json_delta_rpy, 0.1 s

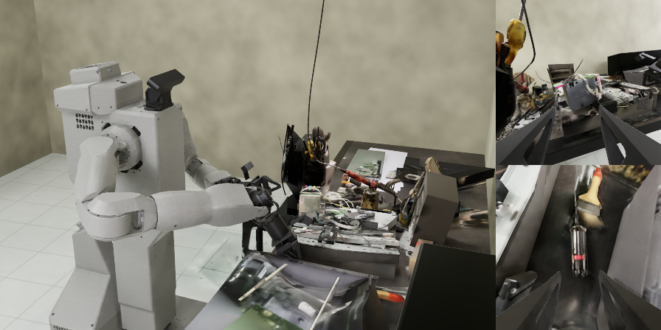R 672 -212 79, 59 4 -81, 33 -92 20, 54. L 456 156 127, 96 -18 22, -16 -98 -11, 63. Base. Camera 1118 -1645 920, -37 87 -34, 92 39 0

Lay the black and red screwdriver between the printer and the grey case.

{"right": {"position": {"x": -3.9, "y": -0.1, "z": 15.1}, "rotation": {"roll": 0.3, "pitch": -0.6, "yaw": 0.2}, "grip": 0.61}, "left": {"grip": 0.72}}
